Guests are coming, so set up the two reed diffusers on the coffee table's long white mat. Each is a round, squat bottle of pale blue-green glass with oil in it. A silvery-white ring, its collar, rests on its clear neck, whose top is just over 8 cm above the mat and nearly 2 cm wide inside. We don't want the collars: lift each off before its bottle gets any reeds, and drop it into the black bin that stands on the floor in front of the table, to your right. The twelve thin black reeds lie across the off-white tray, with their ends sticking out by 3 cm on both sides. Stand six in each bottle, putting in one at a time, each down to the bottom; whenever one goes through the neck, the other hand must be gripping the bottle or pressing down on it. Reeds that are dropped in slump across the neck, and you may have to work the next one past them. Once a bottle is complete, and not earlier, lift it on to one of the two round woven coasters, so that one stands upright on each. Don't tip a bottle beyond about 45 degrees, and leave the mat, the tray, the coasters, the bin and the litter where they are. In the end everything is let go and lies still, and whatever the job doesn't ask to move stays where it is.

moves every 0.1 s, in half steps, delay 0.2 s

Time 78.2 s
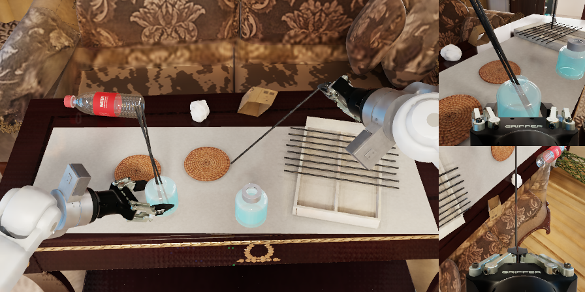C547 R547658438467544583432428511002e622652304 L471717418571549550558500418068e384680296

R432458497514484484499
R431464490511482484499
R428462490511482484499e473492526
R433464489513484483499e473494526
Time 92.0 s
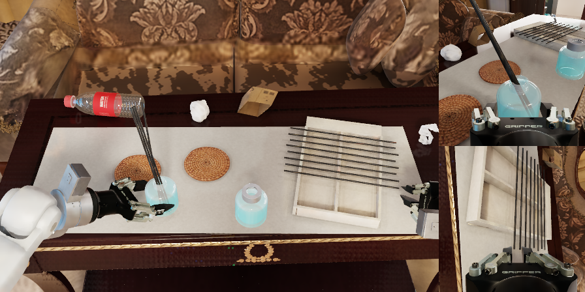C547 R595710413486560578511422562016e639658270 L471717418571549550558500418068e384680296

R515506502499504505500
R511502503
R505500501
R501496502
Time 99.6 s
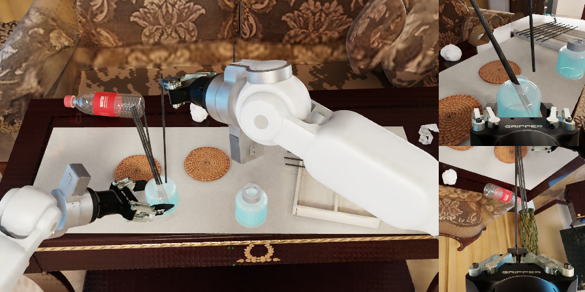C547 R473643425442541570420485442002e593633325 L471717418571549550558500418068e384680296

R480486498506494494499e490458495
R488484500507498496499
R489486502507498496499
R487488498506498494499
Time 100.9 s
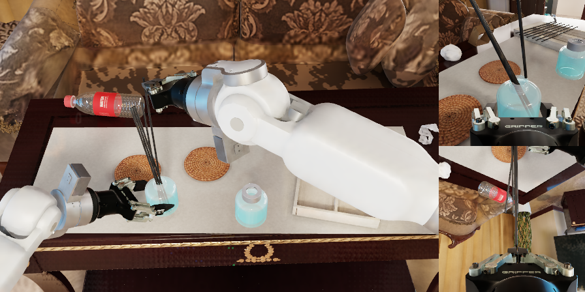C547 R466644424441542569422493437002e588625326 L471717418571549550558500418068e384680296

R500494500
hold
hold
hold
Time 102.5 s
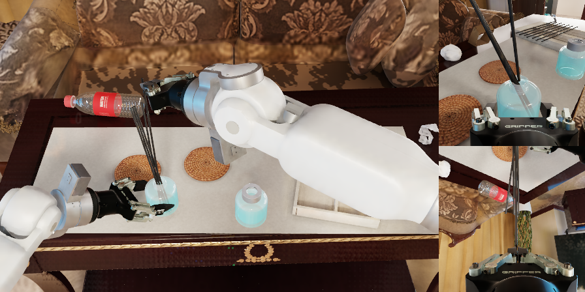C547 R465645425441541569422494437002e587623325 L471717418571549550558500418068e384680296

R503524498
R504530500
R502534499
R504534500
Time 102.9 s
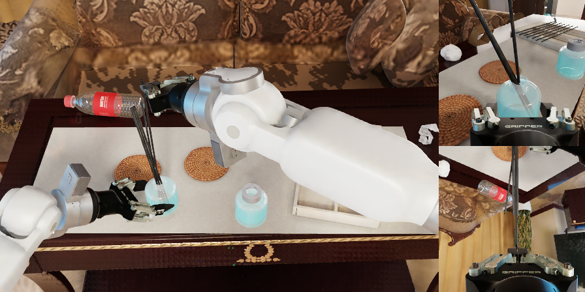C547 R465646424440540570422494437002e588623325 L471717418571549550558500418068e384680296

R503532498
R503532498
R502532499
R502532499
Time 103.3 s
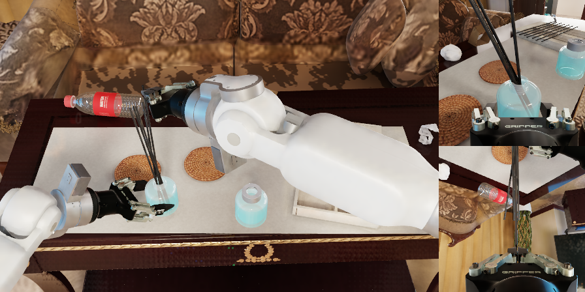C547 R465649424441540570422494437002e588625325 L471717418571549550558500418068e384680296

R503536498
R503538498
R503532498
R503530498
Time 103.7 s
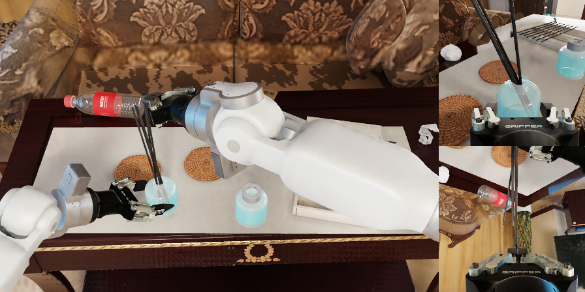C547 R465652424441540570422494437002e589626326 L471717418571549550558500418068e384680296

R503532498
R503534498
R503534498
R503532498
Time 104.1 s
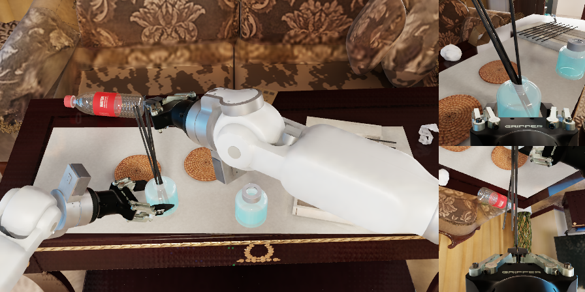C547 R465654423441540570422494437002e589627326 L471717418571549550558500418068e384680296

R503532498
R503532498
R503534498
R503532498
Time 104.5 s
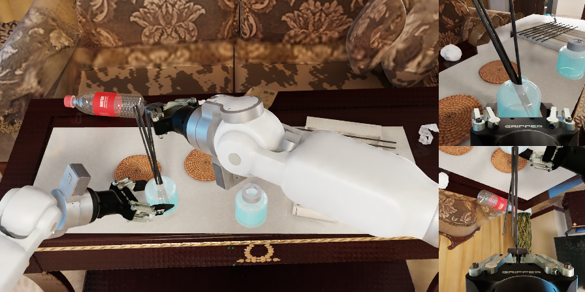C547 R465657423440540570422494437002e590628326 L471717418571549550558500418068e384680296

R503532498
R503532498
R502526499
R502522499
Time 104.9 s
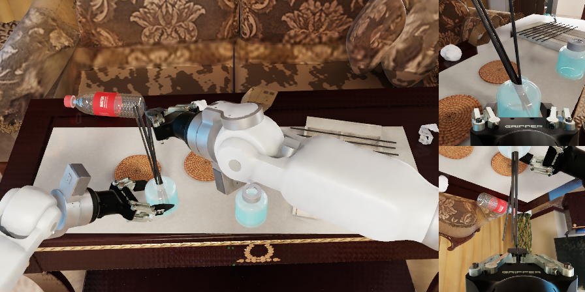C547 R465660423440540570422494437002e590629326 L471717418571549550558500418068e384680296

R502518499
R502518499
R502518499
R502518499
R502512499
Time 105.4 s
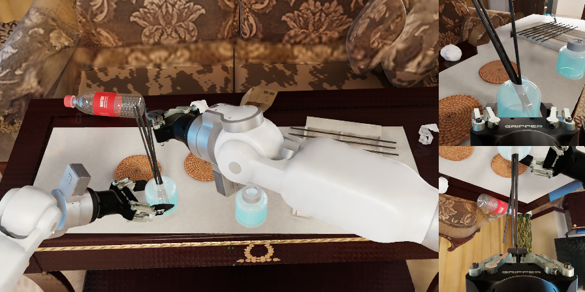C547 R465661423441540570422494437002e590630326 L471717418571549550558500418068e384680296

R502506499
hold
hold
hold
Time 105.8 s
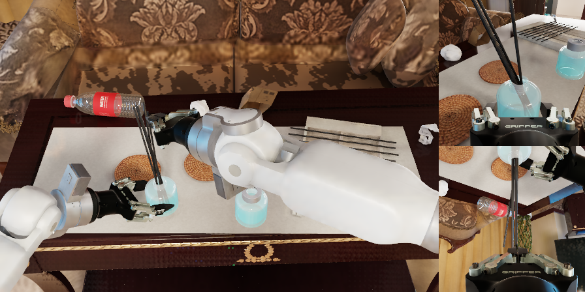C547 R465663423441541569422494437002e590631326 L471717418571549550558500418068e384680296

hold
R500500500500500500515
R500500500500500500515
R500500500500500500511
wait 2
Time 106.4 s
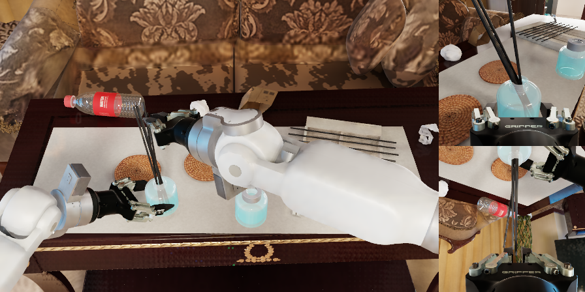C547 R465663422441541569422494437014e590631326 L471717418571549550558500418068e384680296

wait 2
R518484484499502503500
R536470466
R551474469495508510500
R558478476493514516500
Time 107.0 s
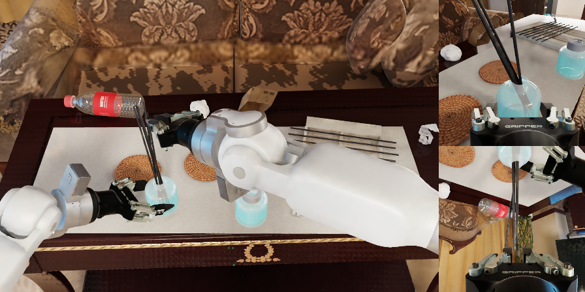C547 R468663421441541570422493438015e593631325 L471717418571549550558500418068e384680296

R564496487491516520500
R562514490487518522500
R564524494486520520500
R561520493486518520500
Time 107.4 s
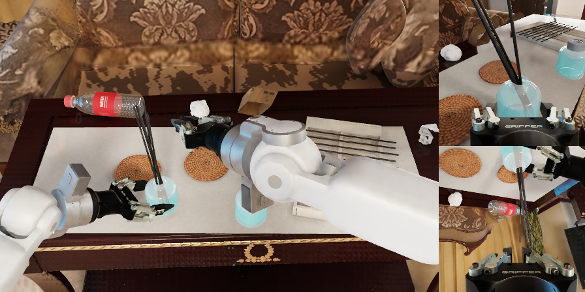C547 R482661417444539574417480448015e604634319 L471717418571549550558500418068e384680296

R564520494487518522500e542542472
R565520495487520522500e541544471
R563524492485520521500
R562520495486518523500
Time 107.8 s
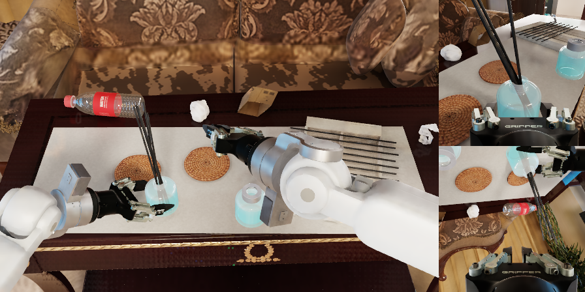C547 R496665417450538578415463463015e613640313 L471717418571549550558500418068e384680296

R563520497487518522500
R565522495486520520500
R563522497486520520500
R564522498487520522500
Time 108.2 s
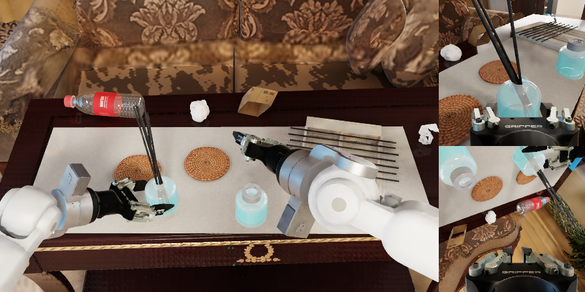C547 R510669417456538581418446480015e620646307 L471717418571549550558500418068e384680296

R566524497487520522500e528530464
R563524497488518519500e526530466
R562526498488518519500
R564526498486520520500
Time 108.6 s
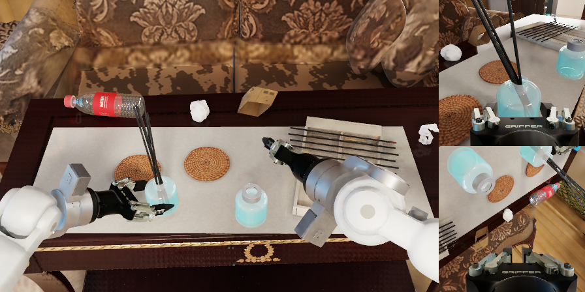C547 R524674416462540583425434498015e626650300 L471717418571549550558500418068e384680296

R566526500486518520500
R564526501489518521500
R567528502489520521500
R564530501488518519500
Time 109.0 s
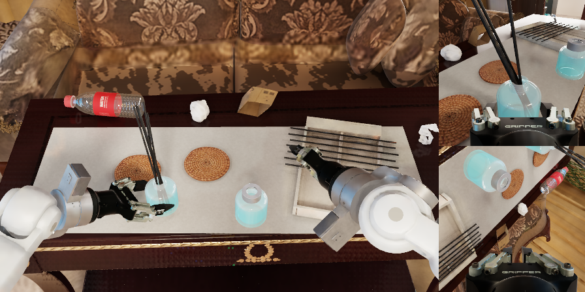C547 R537680416467543584436424514015e630654293 L471717418571549550558500418068e384680296

R565526503490518518500
R568528503490520518500
R566530504488518519500
R564530505488518519500e509518473
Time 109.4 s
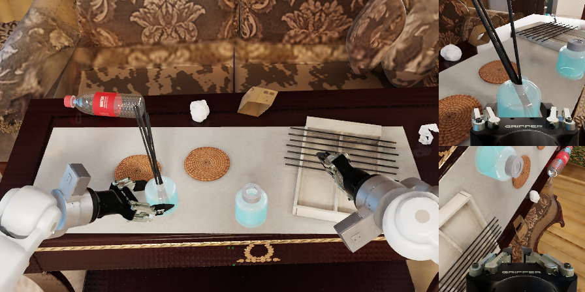C547 R551686416473546585450418528015e633656286 L471717418571549550558500418068e384680296

R569528505490520518500e508518474
R565532503488520519500
R566532504490518518500
R567530506490518518500
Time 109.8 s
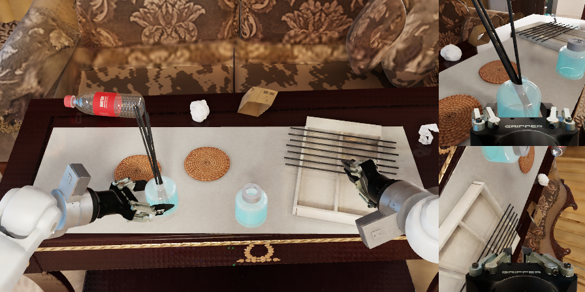C547 R564692417478550584466415541015e636658281 L471717418571549550558500418068e384680296

R569532505490518518500
R567530506490518518500
R569534505490520518500
R570532507490520518500
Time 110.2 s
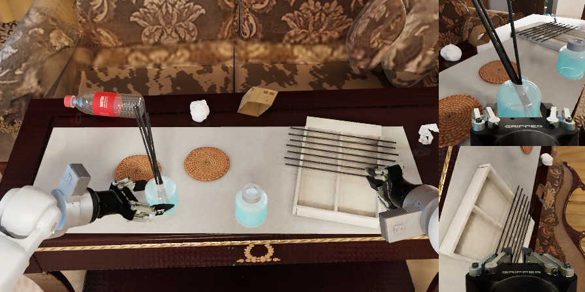C547 R576699417481554582483416551015e637659277 L471717418571549550558500418068e384680296

R563530504489518516500
R554522504492514514500
R543518505495512510500
R526510505497508507500
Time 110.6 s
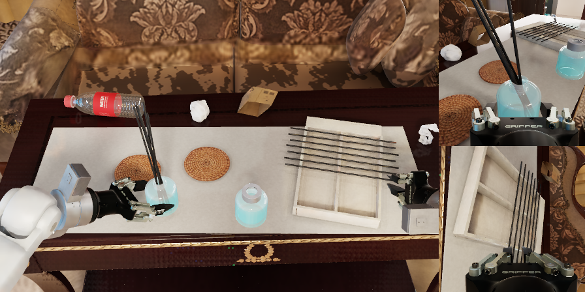C547 R589706418484558580500419559015e638659274 L471717418571549550558500418068e384680296

R519508505499506505500
R521508504497506507500
R522510501496506505500
R518506503498504504500
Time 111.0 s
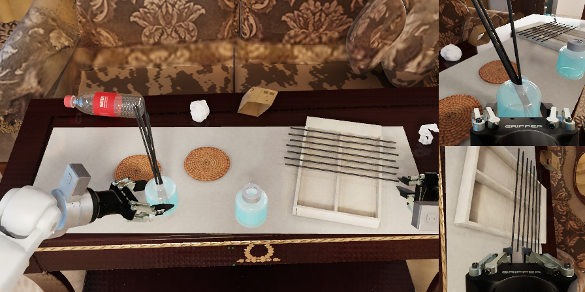C547 R594709418485559579508421561015e638659274 L471717418571549550558500418068e384680296

R515506502499504505500e499510498
R517506501499504505500e499512498
R514508501498504504500
R513506502498504504500
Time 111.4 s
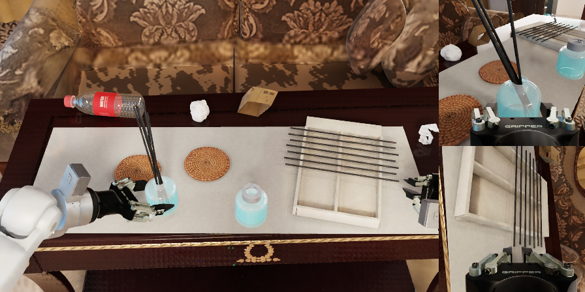C547 R598710418486560579512422562015e638660273 L471717418571549550558500418068e384680296

R507504503
hold
hold
hold
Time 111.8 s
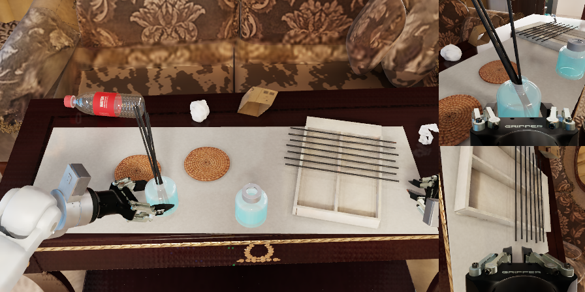C547 R600711418487561578514423562015e638661273 L471717418571549550558500418068e384680296

hold
R488512519
R476526538
R476530541
R485526533
R495514522
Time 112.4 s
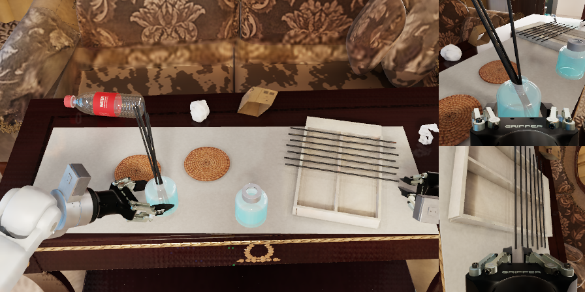C547 R596714423486561578515423562015e636663278 L471717418571549550558500418068e384680296

R497508514
R502502508500502500485
R502498503500502500485
R501496502500500500493
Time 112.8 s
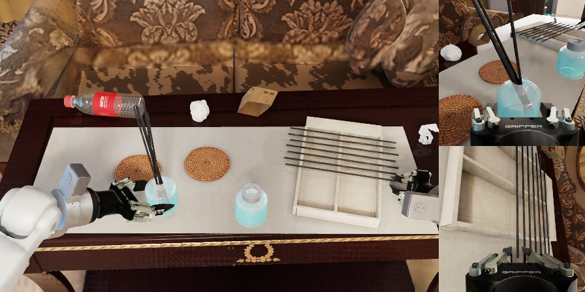C547 R594718427486561578515424563012e634666282 L471717418571549550558500418068e384680296

hold
hold
hold
R500448504507490489498
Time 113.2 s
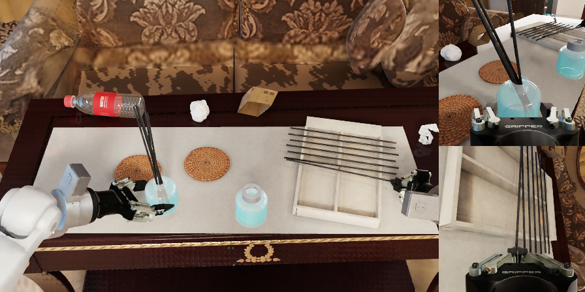C547 R595718427486561578515424563003e634665282 L471717418571549550558500418068e384680296

R499398510513480478498
R486370523519476474499
R471378529519474474499
R475428517512484486499
R494468509505498497499e498504504
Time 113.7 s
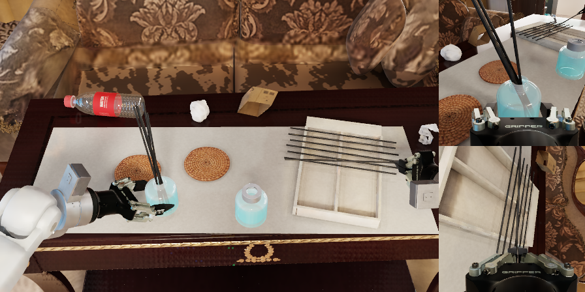C547 R593701429484558580494418557003e634662282 L471717418571549550558500418068e384680296

R502492503e499508498
R498500501
R499506498
R502504499
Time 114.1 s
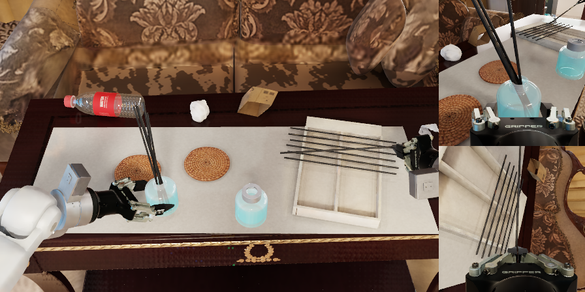C547 R591694431483555582489417554003e634661284 L471717418571549550558500418068e384680296

R502504499
hold
hold
hold
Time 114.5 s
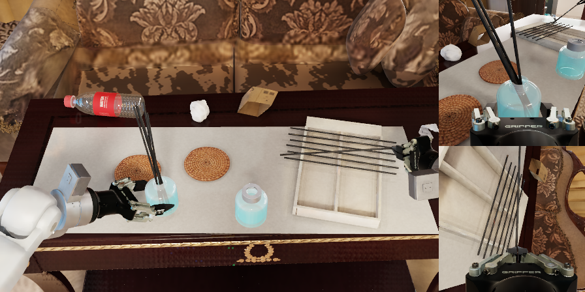C547 R591695431483555582489417554003e634661284 L471717418571549550558500418068e384680296

hold
R473468514507488489499
R447438528514478480499
R432416534515478479499
R440416532515480479499
R441424529515480482499
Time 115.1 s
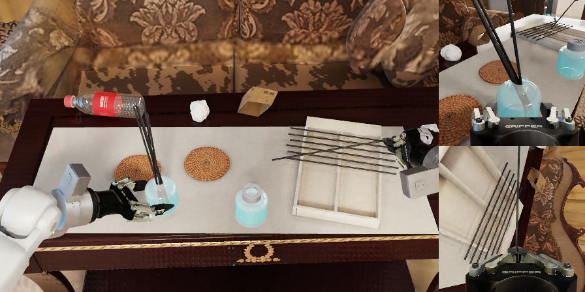C547 R584689434480553582475416548003e632660287 L471717418571549550558500418068e384680296

R446430526513484483499
R447434521511486484499
R446434519511484484499
R448438518511484484499
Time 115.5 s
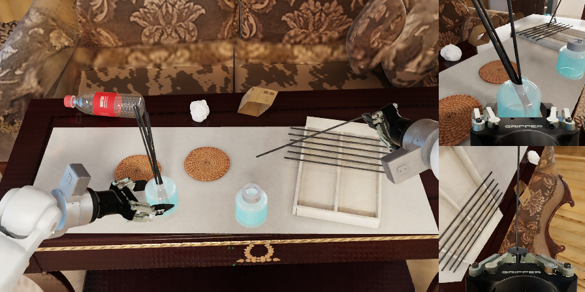C547 R572677439476549584458417536002e628658295 L471717418571549550558500418068e384680296

R448438515512486486499e479492531
R445440513512486486499e478492530
R441442510511484487499
R441444508511484484499
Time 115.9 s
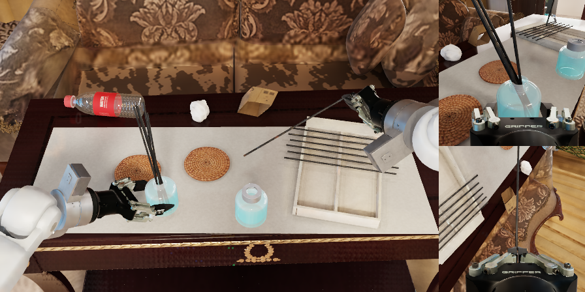C547 R561667442472546584445421525002e625656301 L471717418571549550558500418068e384680296

R443444507513486483499
R437450501511484484499
R435450497511482484499
R436452495513484483499
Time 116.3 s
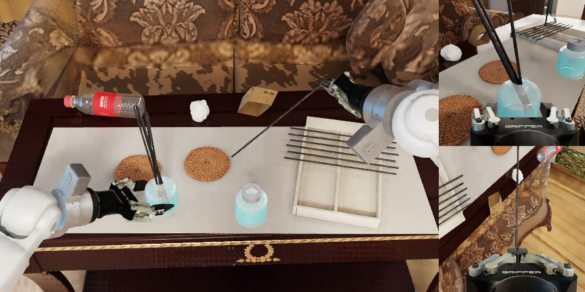C547 R548659443467544584433427512002e620653306 L471717418571549550558500418068e384680296

R435454493513484483499
R429458487513482483499
R431458486514484484499e477492521
R430460484511484484499e476492522
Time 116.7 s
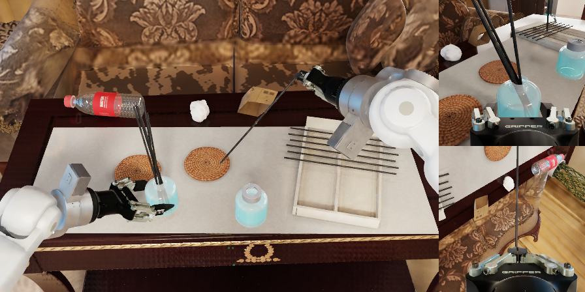C547 R535653441463542583424435498002e617650310 L471717418571549550558500418068e384680296

R429466483510482485499
R431466483511484484499
R432462481514484484499
R427466476512484486499
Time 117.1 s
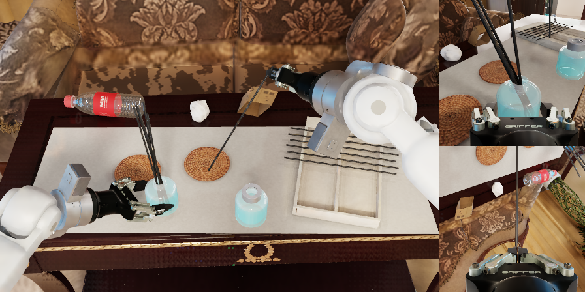C547 R521649438458541581418445484002e612648314 L471717418571549550558500418068e384680296

R430470477511484484499
R429470475513484483499
R432470476511484484499
R429474475511484484499
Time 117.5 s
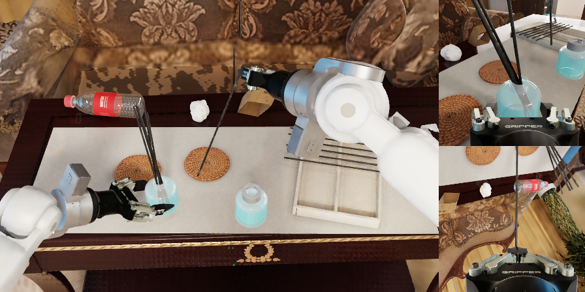C547 R507645434453540579415457471002e608645318 L471717418571549550558500418068e384680296

R431472479512484486499
R429478480511484484499
R430478482511486484499
R429480483512484486499
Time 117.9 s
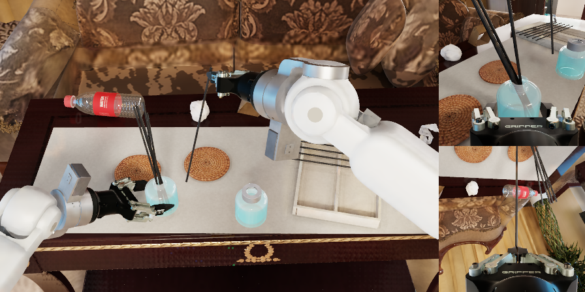C547 R493643429449540576414469458002e602642322 L471717418571549550558500418068e384680296

R431484486512484486499e467452511
R438488491511486484499e467446508
R449486493510490485499
R459488494508492490499
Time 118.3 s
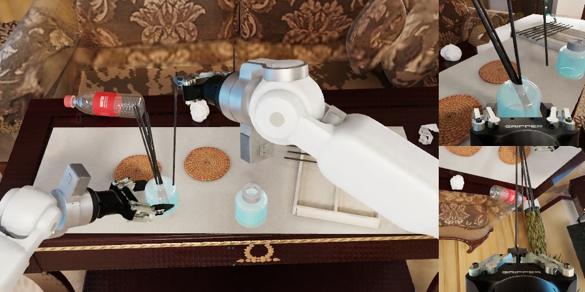C547 R478642425444541572417482447002e595636325 L471717418571549550558500418068e384680296

R477488497506496494499
R483488499504496495499e489462497
R480486498506496494499e488456496
R480486498506496494499
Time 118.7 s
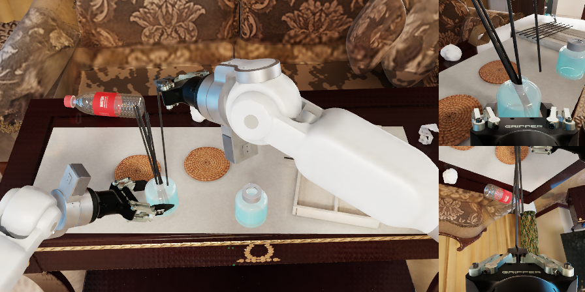C547 R471643424443542570420489442002e591632326 L471717418571549550558500418068e384680296

R482488497505496497499
R487486501505498497499
R486486499504498495499e490464495
R485486498504496495499e489458493
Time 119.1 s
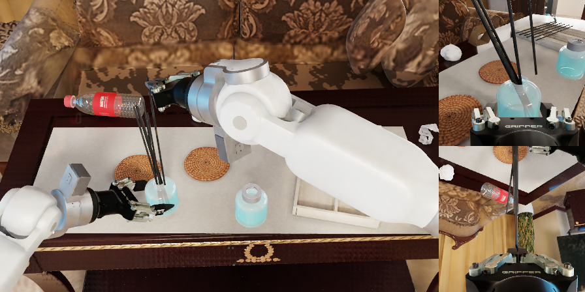C547 R467643424442542570421493439002e588628326 L471717418571549550558500418068e384680296

R488484500507498496499
R494486501
R497486499
R500484500e499480494
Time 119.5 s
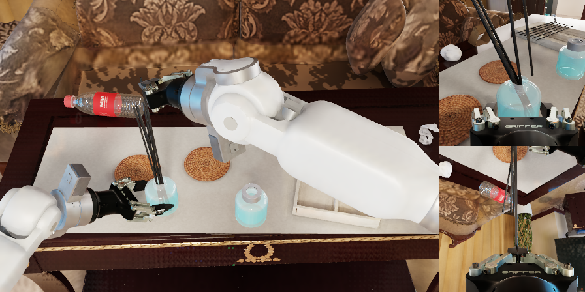C547 R465644423442543569422496437002e587624326 L471717418571549550558500418068e384680296

R500484500e499480494
R499484498
R497486499
R497490499
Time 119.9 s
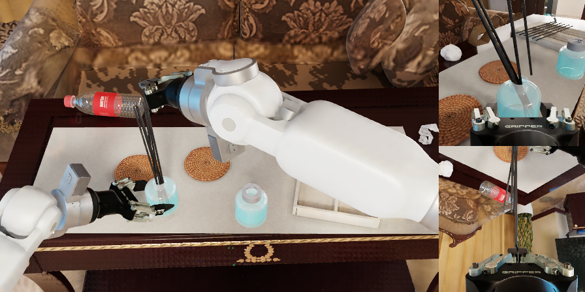C547 R465643423442543570422496438002e586622325 L471717418571549550558500418068e384680296

R500494500
hold
hold
hold
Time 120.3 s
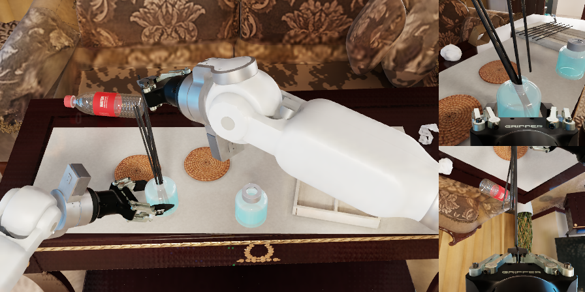C547 R464642423442542570422497437002e586621325 L471717418571549550558500418068e384680296

hold
R498502504501500502499
R494504509502500503499
R494512509504500502499
R495522508
R498534501
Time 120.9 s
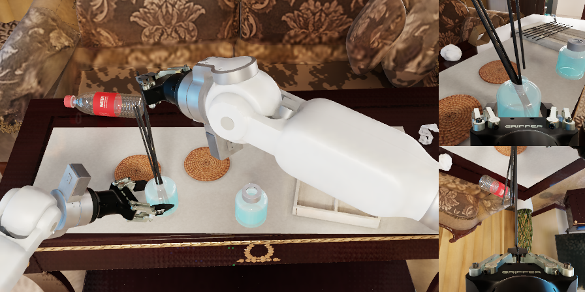C547 R464640424442539571422497438002e586621325 L471717418571549550558500418068e384680296

R499532498
R499532498e503502498
R502532499e503500498
R502526499
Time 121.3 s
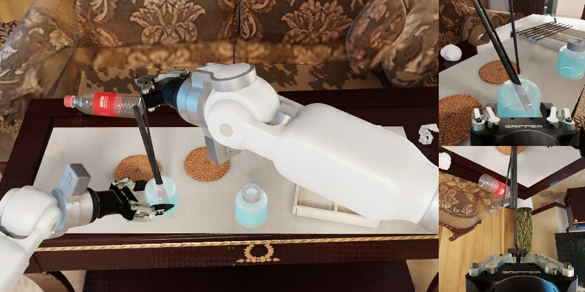C547 R463643424441539571422497437002e586622326 L471717418571549550558500418068e384680296

R501514497
R501516497
R501522497
R502526499
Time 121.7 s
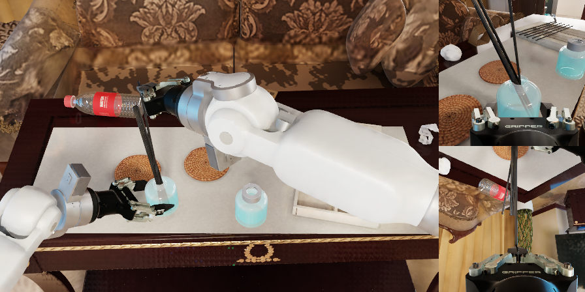C547 R463646424441539571422497437002e586623326 L471717418571549550558500418068e384680296

R503532501
R503532501
R503532498
R503532498
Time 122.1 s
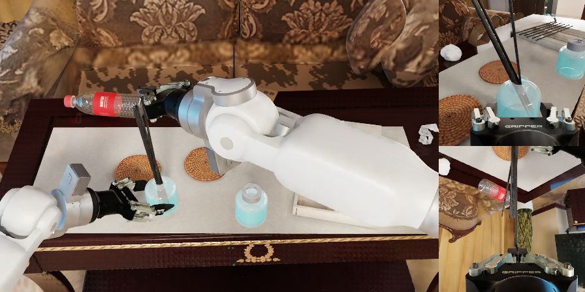C547 R463648424441539571422497437002e587623326 L471717418571549550558500418068e384680296

R502534499
R502532499
R502532499
R503532498
